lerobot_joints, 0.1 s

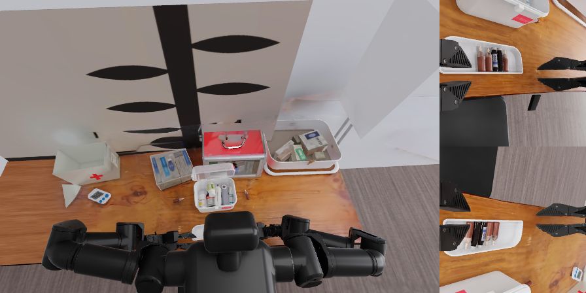R joints 10 -74 43 -145 -8 22 25, 186 -48 86, 8 71 -70, 98 6 17, 19. L joints 32 107 -29 -136 23 -9 0, 174 150 87, 17 -70 -70, -98 -6 -18, 19. Camera -101 27 1339, 54 -2 -84, -5 -100 -1
{"right_j1.pos": 9.7, "right_j2.pos": -73.8, "right_j3.pos": 42.5, "right_j4.pos": -145.0, "right_j5.pos": -8.3, "right_j6.pos": 22.3, "right_j7.pos": 24.6, "right_grip.pos": 17, "left_j1.pos": 32.0, "left_j2.pos": 107.3, "left_j3.pos": -29.2, "left_j4.pos": -135.8, "left_j5.pos": 23.2, "left_j6.pos": -8.5, "left_j7.pos": -0.4, "left_grip.pos": 18}

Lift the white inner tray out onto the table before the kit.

{"done": true}
